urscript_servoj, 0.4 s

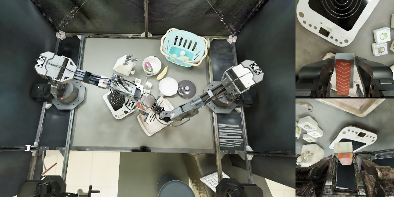R joints 29 12 20 -63 48 100, -98 3 129, 37 67 -64, -87 50 1, 46. L joints -12 17 1 2 74 -164, -76 47 108, 1 1 -100, 91 -42 0, 34. Camera -304 -18 1020, 27 0 -96, 2 -100 1
servoj([0.4985, 0.2046, 0.3463, -1.1078, 0.8353, 1.7397]) # right
rq_move(75) # right
servoj([-0.2056, 0.2943, 0.0222, 0.0274, 1.2891, -2.8671]) # left
rq_move(123) # left

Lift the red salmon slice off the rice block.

servoj([0.5006, 0.1971, 0.3394, -1.0927, 0.8420, 1.7281]) # right
rq_move(74) # right
servoj([-0.2045, 0.2941, 0.0221, 0.0274, 1.2891, -2.8671]) # left
rq_move(170) # left
